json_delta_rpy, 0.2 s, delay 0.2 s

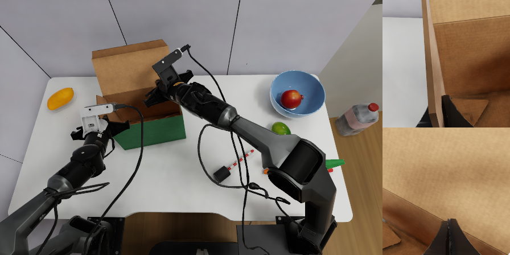R 420 117 257, 62 52 -59, 63 -77 -1, 0. L 328 293 205, 79 17 -60, 21 -98 0, 3. Camera 1 -3 862, 41 3 -91, 0 -100 -4

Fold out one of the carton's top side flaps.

{"right": {"position": {"x": -8.0, "y": -10.2, "z": 1.4}}, "left": {"position": {"x": 0.0, "y": -0.3, "z": 0.0}, "grip": 0.00}}
